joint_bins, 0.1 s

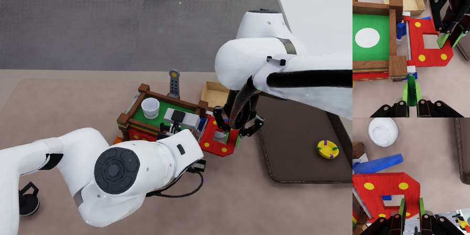R joints -22 2 44 -117 9 106 40, 442 -196 117, -29 7 -95, -33 -94 3, 25. L joints 27 -16 -82 -142 1 176 -42, 374 -75 121, 51 -35 -78, -35 -92 18, 14. Camera 12 -52 743, 63 2 -78, 3 -100 0

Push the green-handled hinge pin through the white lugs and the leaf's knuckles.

128 128 128 128 128 128 128 1 133 129 124 130 129 128 128 0
